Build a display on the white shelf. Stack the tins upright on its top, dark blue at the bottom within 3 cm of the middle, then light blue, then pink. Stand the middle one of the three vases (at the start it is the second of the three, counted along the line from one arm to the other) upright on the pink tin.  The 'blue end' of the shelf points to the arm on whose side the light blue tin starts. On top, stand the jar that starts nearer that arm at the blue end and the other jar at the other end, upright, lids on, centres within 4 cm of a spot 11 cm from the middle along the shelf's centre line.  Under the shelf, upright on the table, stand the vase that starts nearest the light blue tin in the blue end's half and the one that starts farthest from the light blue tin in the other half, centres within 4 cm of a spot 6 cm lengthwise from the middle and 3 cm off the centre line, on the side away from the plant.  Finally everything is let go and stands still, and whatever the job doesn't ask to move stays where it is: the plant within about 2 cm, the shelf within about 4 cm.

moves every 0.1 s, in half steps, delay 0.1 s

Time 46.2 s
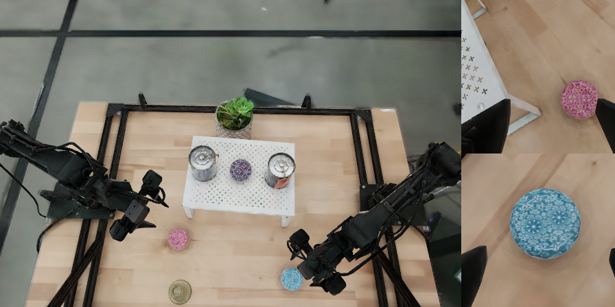C565 R555744270465588469444506583079 L455706301564574478453514413056

L456470502460486498500
L474480503474492499500
L488492499488496499500
L496500500
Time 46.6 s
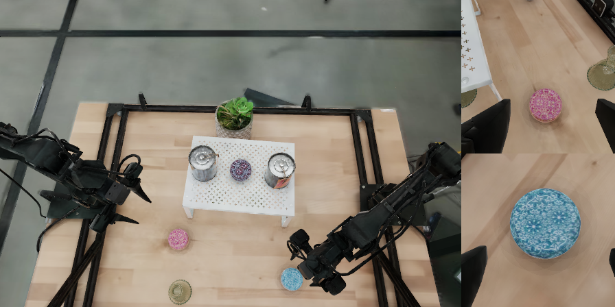C565 R555744270465588469444506583079 L449701302567567468460497409056

hold
hold
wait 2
R498508498
R494514496
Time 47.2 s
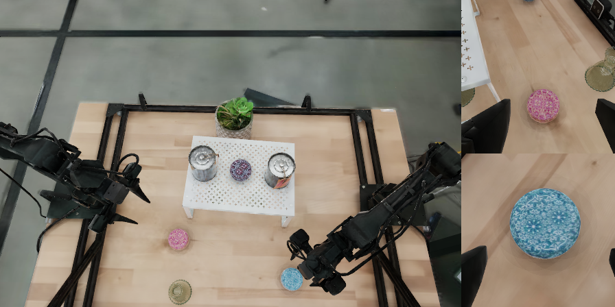C565 R555744270465588469444506583079 L448701302567567469460497408056

R487530489
R479542485
R477550485
R479550485
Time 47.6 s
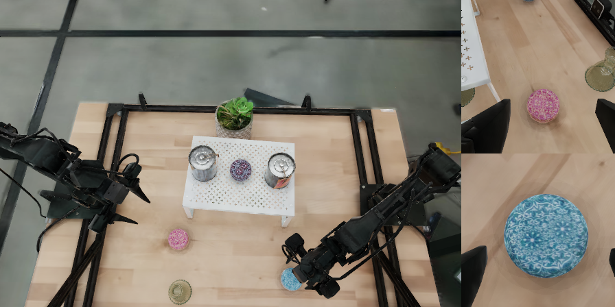C565 R552751268465588470444506583079 L448701302567567469460497408056

R485542487
R487534489
R490520493
R494512496
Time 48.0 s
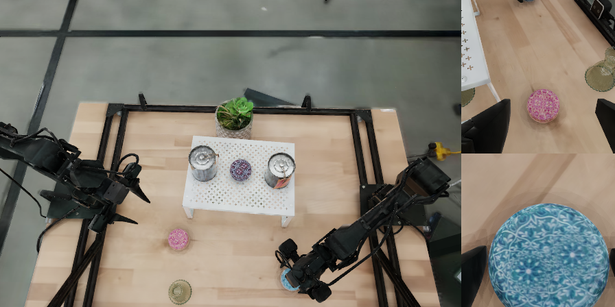C565 R549759266465589470444506583079 L448701302567567469460497408056

R498504498500500500463
R500504498500498500463
R500500498498498500474
R498500500500500500480
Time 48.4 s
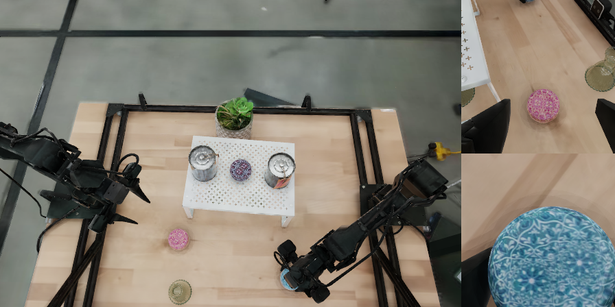C565 R548760265465588470444506583063 L448701302567567469460497408056

R500500500500500500480
R500500498500500500480
hold
hold
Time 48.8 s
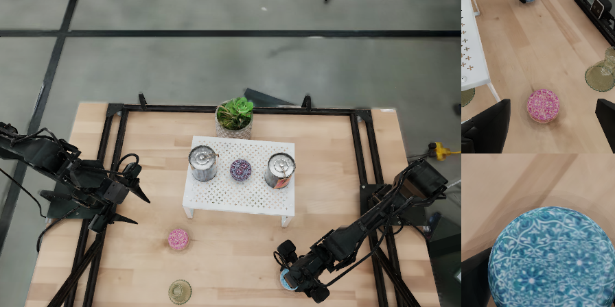C565 R548760265465588469444506583063 L448701302567567469460497408056

hold
R500484500
R500470500
R483444513500504500490
R467424526500508500490
R444404547500514502490
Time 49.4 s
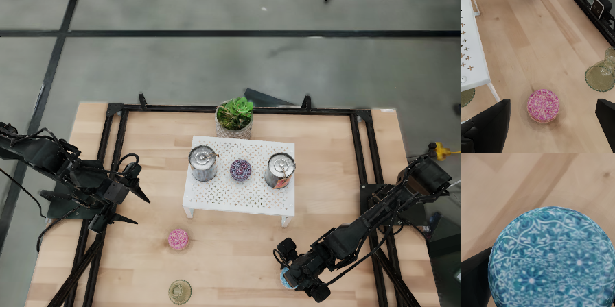C565 R545750268464589471447506584063 L448701302567567469460497408056

R433398559500518502490
R428396572500522500490
R430400580500524500490
R431404591500528500490
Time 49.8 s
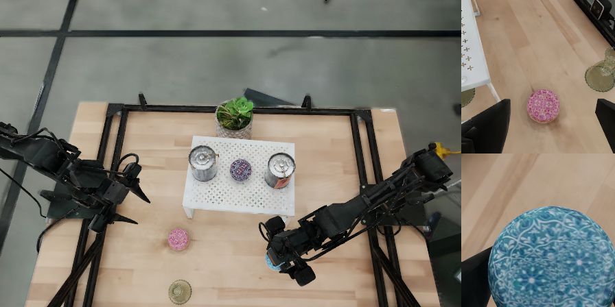C565 R533733279461589475457506590063 L448701302567567469460497408056

R431410595500530502490
R439416603500534502490
R442424609500536500490
R450432620500544500490
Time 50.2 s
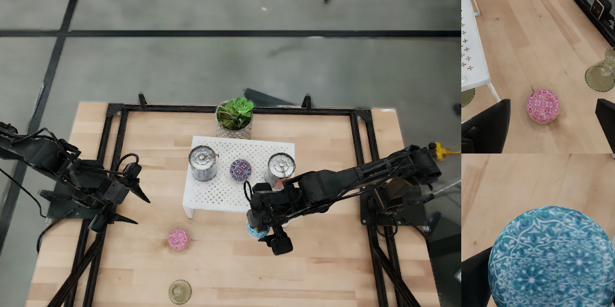C565 R518714301456588486480506598063 L448701302567567469460497408056

R457440630500550500490
R467458632498552502490
R473468631498552502490
R483492605498544500490
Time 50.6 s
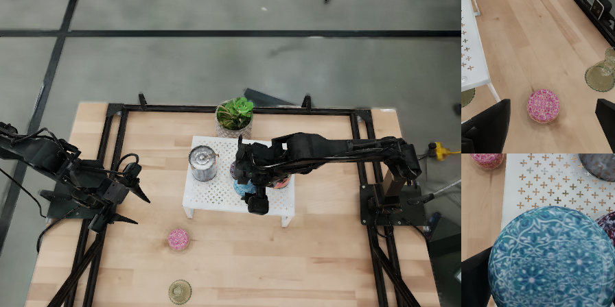C565 R510705327453588501515506599063 L448701302568567469460497408056

R490504582500536500490
R494522544500518500490
R497530518500508500490
R500528504
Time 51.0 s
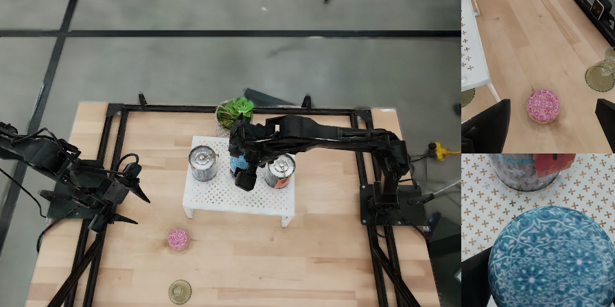C565 R509709338455589509531506595063 L448701302567567469460497408056

R500518500
R500506500
hold
hold
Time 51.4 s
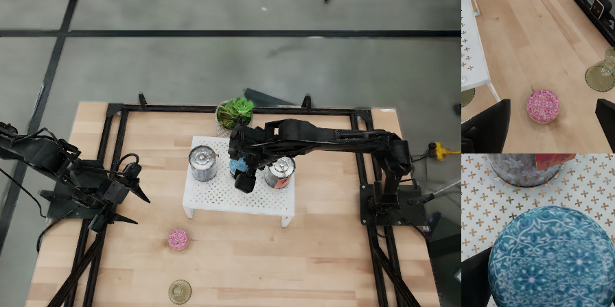C565 R509711338454589509531506595063 L448701302567567469460497408056

hold
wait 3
R500500500500500500518
R500500500500500500518
R500498500500500500514
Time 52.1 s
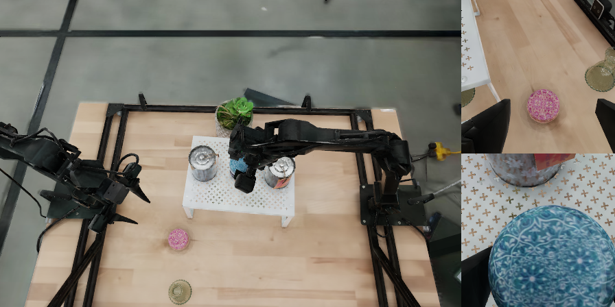C565 R509711338455589509531506595077 L448701302567567469460497408056

hold
hold
hold
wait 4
R506486498 L502516498500496504524
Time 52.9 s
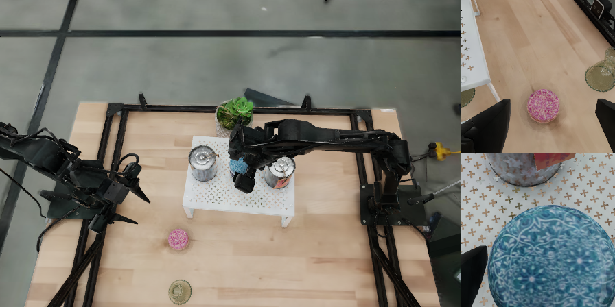C565 R509711338455589509531506595079 L448701302567567469460497408056

R512474497 L504534494502494508524
R522456493 L513574487501482512514
R528444491 L515608481501472516500
R553438487502496502500 L517632477503462514500
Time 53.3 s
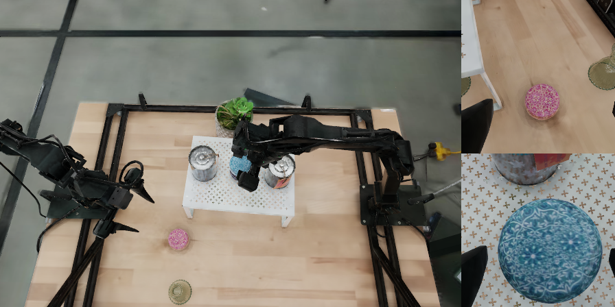C565 R512703337455589509531506595079 L450713300567571476471495405079

R573438486502494502500 L515636477503460512500
R599458481504490506500 L515616483504468504500
R617478476505486510500 L515598489504474502500
R628506473507482516500 L514560491502488500500
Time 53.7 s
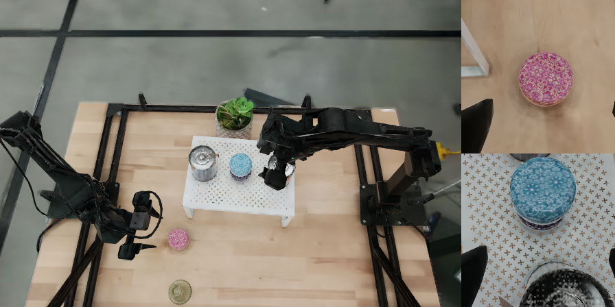C565 R531693333450586509525505597079 L454738296565575493493498400079

R628518473507480522500 L516536497
R620538472503482526500 L508516498
R612546472501482528500 L500508500
R587544474501484526500
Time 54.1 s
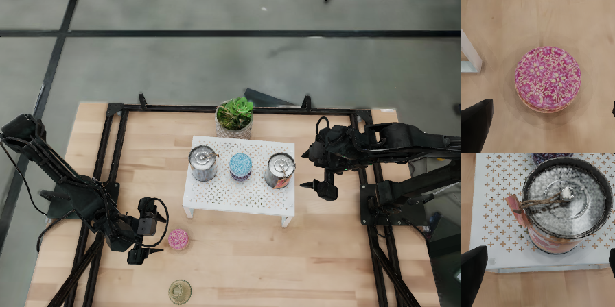C565 R556698327434575504512506599079 L455742295566575494495497400079

R569536478499486524500
R543526484499490516500
R526516491499494510500
R512506497500496506500
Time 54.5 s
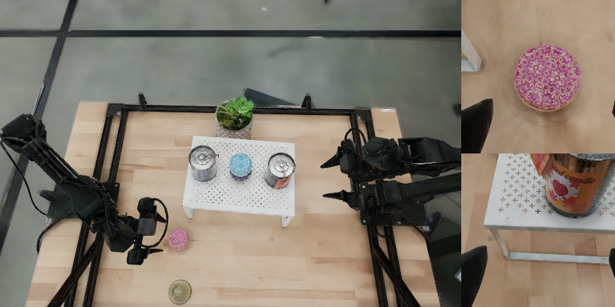C565 R565703324426567498504507600079 L455742295565575495495497400079

R504502498
hold
hold
hold
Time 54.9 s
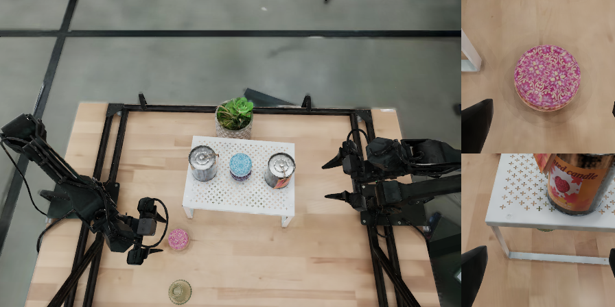C565 R566703324424566497503507600079 L455742295565575495495497400079

L506508500
L512512501
L522526499
L530538498
L534544496500500498500
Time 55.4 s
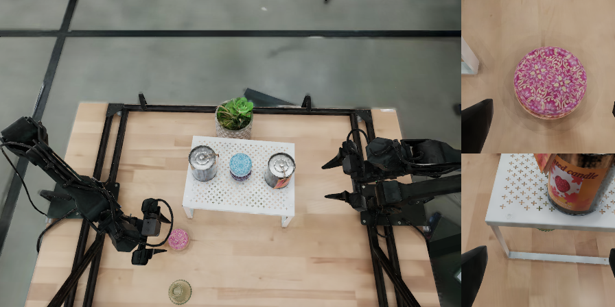C565 R566703324425566497503507600079 L458746295565576495495497400079

L534544498
L528536497
L524528499
L514520499
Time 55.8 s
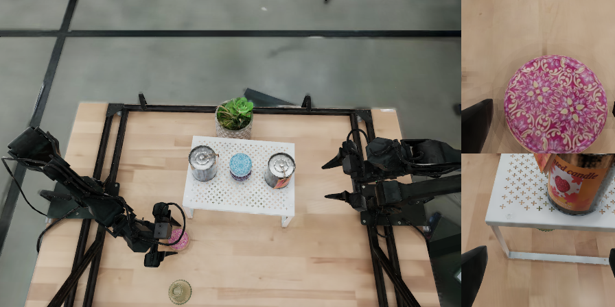C565 R566703324425566497503507600079 L465755295566575495496497400079

L510512499
L504506498502500500463
L502502498500500500463
L500500500500500500475
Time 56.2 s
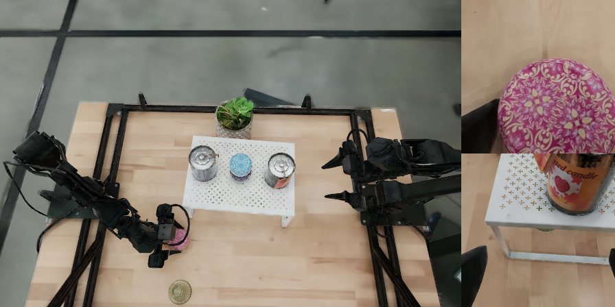C565 R566703324425566497503507600079 L466757295566575496496498400063

L500502500500500500480
L500500500500500500480
L500500500500500500480
hold
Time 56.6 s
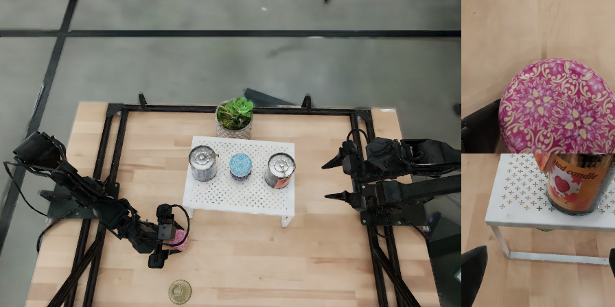C565 R566703324425566497503507600079 L466757295566575496496498400063

L498490500
L498478502
L510444495500502500490
L520416491
L533398490500506498490
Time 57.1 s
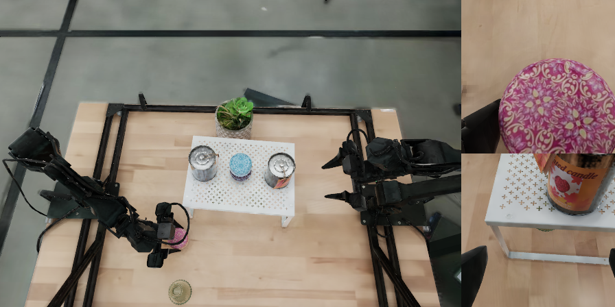C565 R566703324425566497503507600079 L468747294566575496495498400063

L538392494500506498490
L548388502
L552390511498504500490
L557398529498500500490
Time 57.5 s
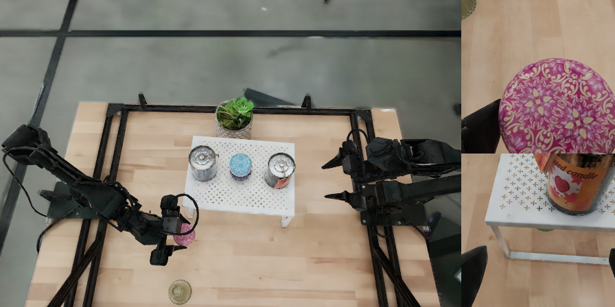C565 R566703324425566497503507600079 L476729294566575494493498400063

L558402539500498500490
L563406555502494500490
L567406568500490500490
L570414580500490498490
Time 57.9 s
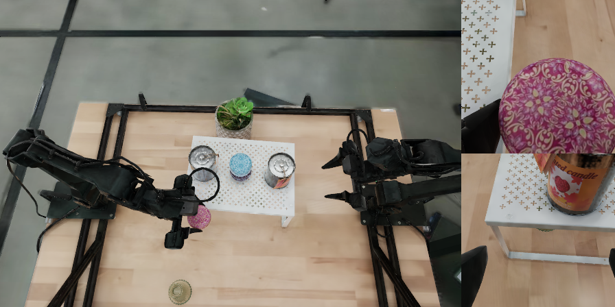C565 R566703324425566497503507600079 L488710303565576495495498400063

L570420586500488498490
L569432590500490498490
L567438592500490498490
L563458589500490498490
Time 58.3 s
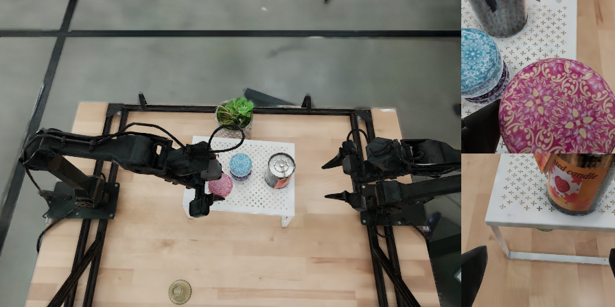C565 R566703324425566497503507600079 L502695321566575501504498400063

L560472583500492500490
L547494564500494500490
L536508548
L519522523
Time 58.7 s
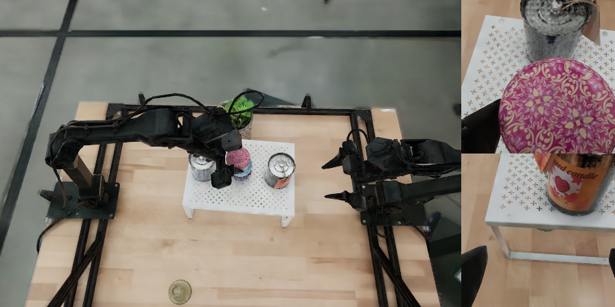C565 R566703324424566497503507600079 L513692337565576504509498400063

L508528508
L502522500
L502516500
L502506500
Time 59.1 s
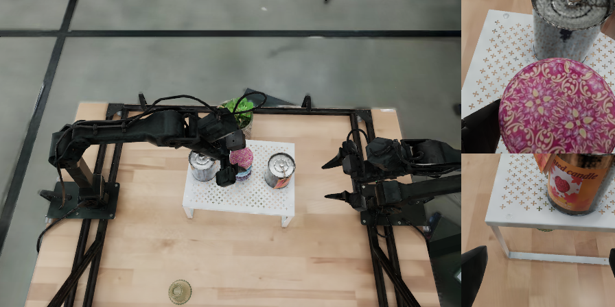C565 R566703324424566497503507600079 L514697339566575504509498400063

hold
hold
hold
L500500500500498500518
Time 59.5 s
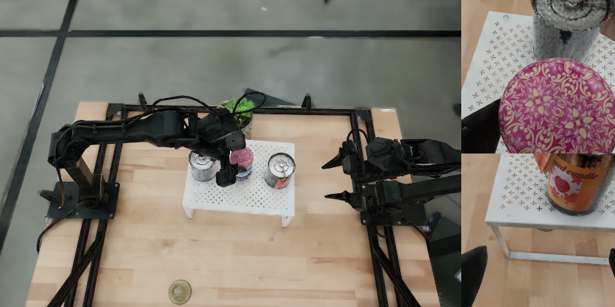C565 R566703324424566497503507600079 L514697339566575504509498400063

L500498500500498500518
L500500500500500500515
hold
hold
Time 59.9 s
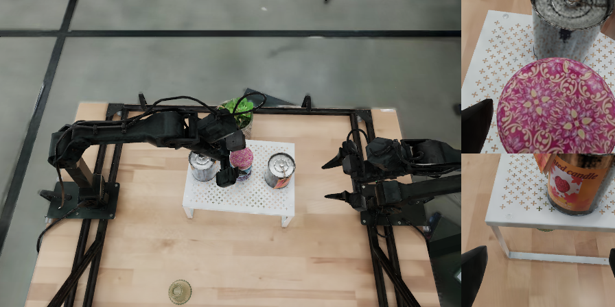C565 R566703324424566497503507600079 L514697339566575505510498400080

hold
L500496500
hold
L490486499
L480476499
L466462496
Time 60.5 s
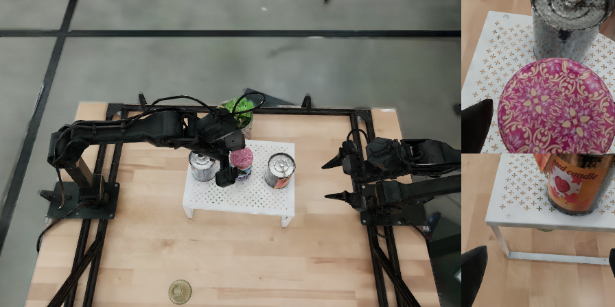C565 R566703324424566497503507600079 L513696339566575505510498400080

L458454496
L449462481502510500500
L446472465502522502500
L443502435506542502485
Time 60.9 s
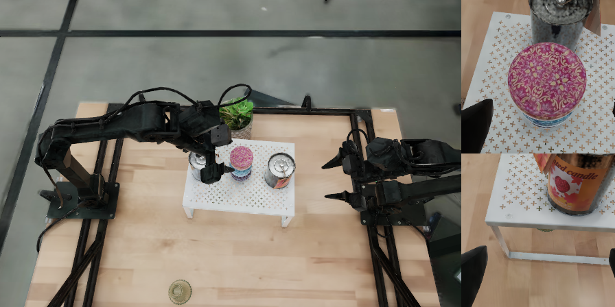C565 R566703324424565497503507600079 L505688336566575502506498400080

L441524411506556500485
L441550395506570498490
L446560387506576494500
L448572387503576490500
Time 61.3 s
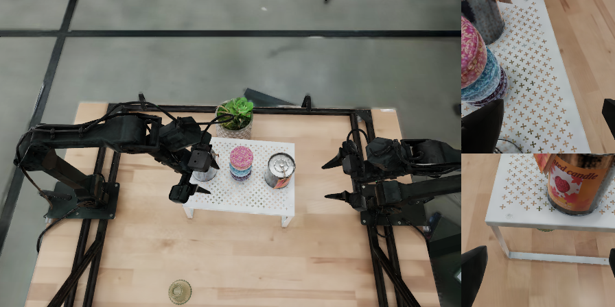C565 R566703324424565497503507600079 L491695315561575475459502409065

L450578391501574490500
L449580399493570488500
L447584403489566489500
L445588407482562491500
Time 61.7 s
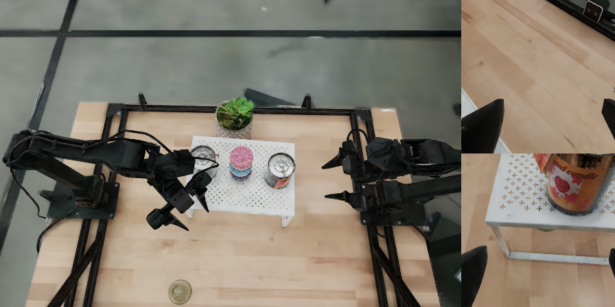C565 R566703324424566497503507600079 L482709296549570448424504435065

L443592409478560491500
L442590419476552495500
L446582429476544497500
L457566446480532501500
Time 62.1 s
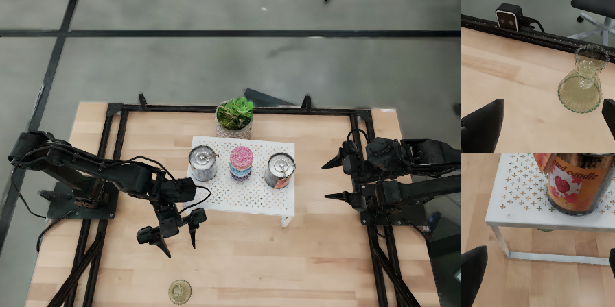C565 R566703324424566497503507600079 L469728277524556421404500471065

L468554458484524503500
L485534471492512502500
L497520476
L501508488
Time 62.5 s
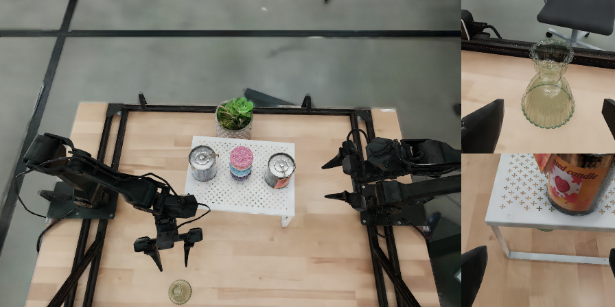C565 R566703324425566497503507600079 L465736271515551415402498482065

hold
hold
hold
hold
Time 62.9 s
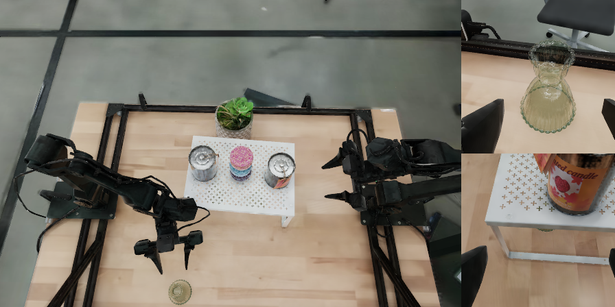C565 R566703324425566497503507600079 L465736270515551415402498481065

L500502494
L503506486
L504516468
L508524456
L509526450
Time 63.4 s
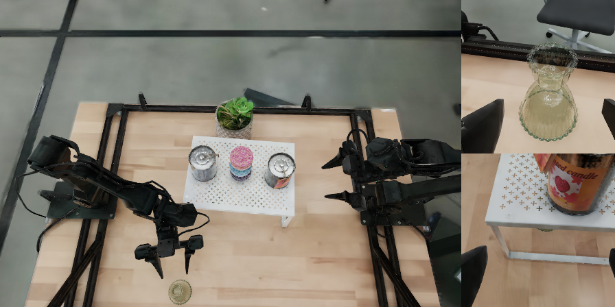C565 R566703324425566497503507600079 L465739264515551415402498482065

L508526452
L506522460498500500500
L508516468
L505510480
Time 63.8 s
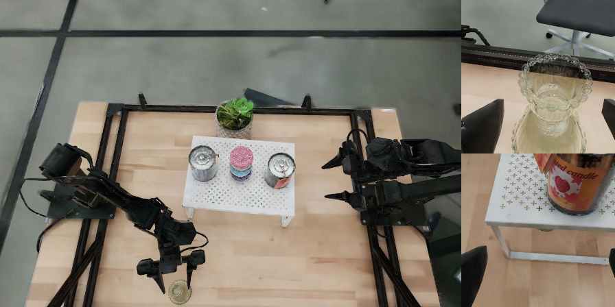C565 R566703324425566497503507600079 L467744257515550415402498482065

L503508488
L502502494500500502460
L500502498500500502460
L500500498500500500460
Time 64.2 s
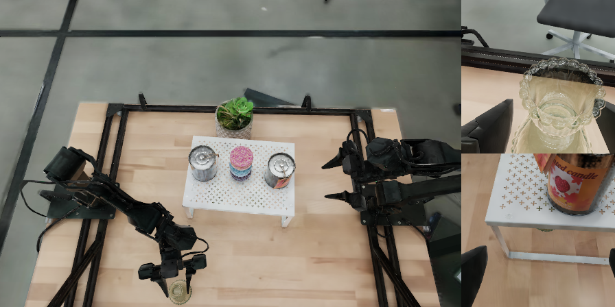C565 R566703324425566497503507600079 L467745255515550415402497482043

L500500500500500500473
L500500500500500500476
L500500500500500500476
L500486500500500500476
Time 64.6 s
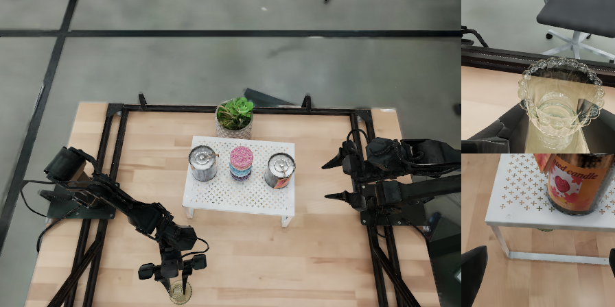C565 R566703324425566497503507600079 L467745254515550415402497482031

L500472500
L513448513500492500490
L525432525500484500490
L545412550500472500490
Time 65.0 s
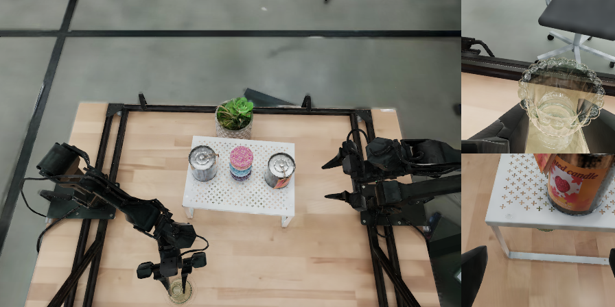C565 R566703324425566497503507600079 L470736257519551416403497477031

L555400565500464500490
L562394577498458500490
L560396579498456500490
L558400583500454500490
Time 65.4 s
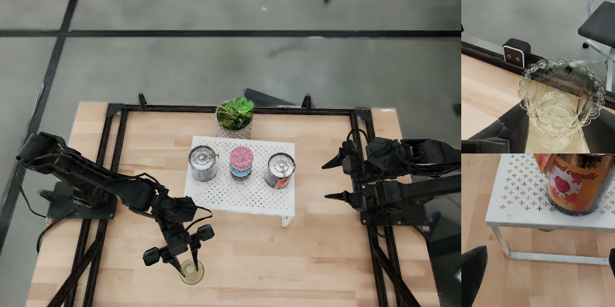C565 R566703324424565497503507600079 L482716271541550424413497451031

L558402587500454500490
L555402591500454498490
L553402593500452500490
L551404595498452500490
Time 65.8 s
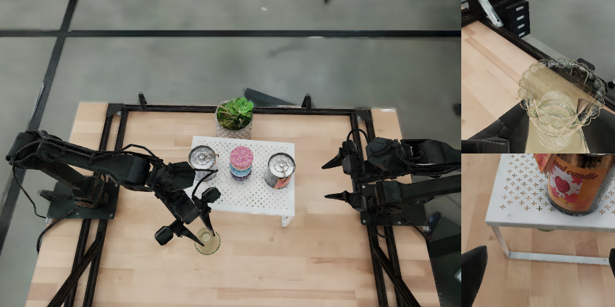C565 R566703324424565497503507600079 L492699287561551439430497428031

L549406597498450500490
L549408603498448498490
L547414607498448498490
L541426602498452498490
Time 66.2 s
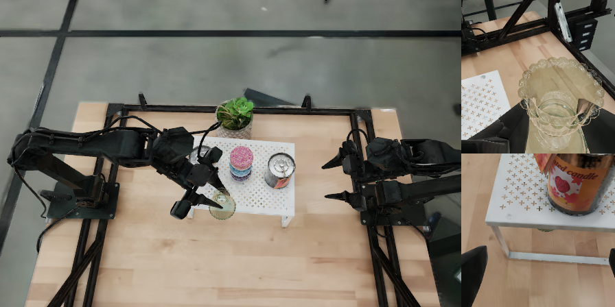C565 R566703324424565497503507600079 L503681307578550463459497409031

L539440598500454498490
L535458596500456498490
L535470598500456500490
L528492584500462502490
